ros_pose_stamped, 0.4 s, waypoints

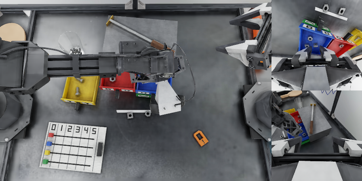R 141 -220 265, 40 68 -62, 87 -50 1, 76. L 111 -47 96, 29 7 -95, -24 97 0, 32. Camera -127 -1 688, 29 1 -96, 0 -100 -1
right_pose: {position: {x: 0.1406, y: -0.2204, z: 0.2649}, orientation: {x: -0.777, y: -0.452, z: -0.381, w: 0.216}}
right_gripper: {position: 0.0758}
left_pose: {position: {x: 0.1108, y: -0.0470, z: 0.0964}, orientation: {x: -0.117, y: 0.981, z: 0.016, w: 0.151}}
left_gripper: {position: 0.0318}

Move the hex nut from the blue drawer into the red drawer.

right_pose: {position: {x: 0.1406, y: -0.2205, z: 0.2646}, orientation: {x: -0.777, y: -0.452, z: -0.381, w: 0.216}}
left_pose: {position: {x: 0.0912, y: -0.0679, z: 0.1222}, orientation: {x: 0.029, y: 0.995, z: -0.003, w: 0.095}}
left_gripper: {position: 0.0323}
